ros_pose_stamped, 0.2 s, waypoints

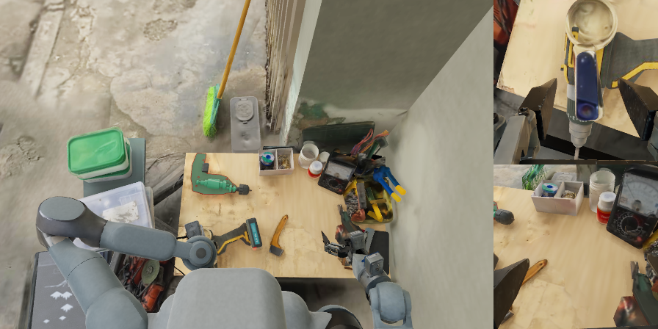R 303 -322 227, 79 24 -57, 29 -96 -1, 101. L 252 122 121, 20 7 -98, 34 -94 0, 54. Camera 57 -23 1326, 39 -1 -92, -1 -100 0
right_pose: {position: {x: 0.3034, y: -0.3223, z: 0.2266}, orientation: {x: -0.876, y: -0.128, z: -0.460, w: 0.071}}
right_gripper: {position: 0.1014}
left_pose: {position: {x: 0.2525, y: 0.1217, z: 0.1207}, orientation: {x: -0.980, y: -0.169, z: -0.107, w: 0.018}}
left_gripper: {position: 0.0541}

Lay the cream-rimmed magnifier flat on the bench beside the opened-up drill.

left_pose: {position: {x: 0.2557, y: 0.1221, z: 0.1029}, orientation: {x: -0.980, y: -0.169, z: -0.107, w: 0.019}}
left_gripper: {position: 0.0544}
